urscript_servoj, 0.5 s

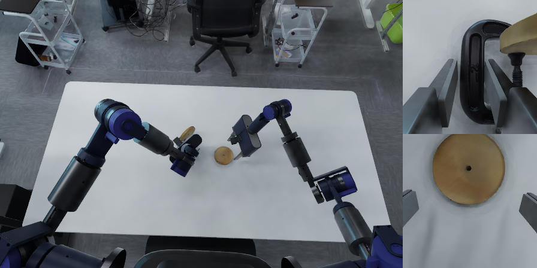R joints 142 -76 -111 -62 49 103 -73, 519 -126 64, -10 34 -94, 95 30 0, 90. L joints -21 103 -131 92 88 57 -163, 525 120 35, 42 20 -89, 69 -70 17, 23. Camera 17 15 1236, 44 1 -90, 5 -100 1
servoj([2.4848, -1.3293, -1.9383, -1.0846, 0.8576, 1.8028, -1.2812]) # right
rq_move(0) # right
servoj([-0.3596, 1.8007, -2.2808, 1.6040, 1.5433, 0.9889, -2.8496]) # left
rq_move(190) # left

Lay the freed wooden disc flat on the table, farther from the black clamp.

servoj([2.4842, -1.3290, -1.9425, -1.0731, 0.8584, 1.7943, -1.2977]) # right
servoj([-0.3054, 1.7334, -2.3490, 1.5877, 1.6110, 1.0681, -2.8244]) # left
rq_move(255) # left
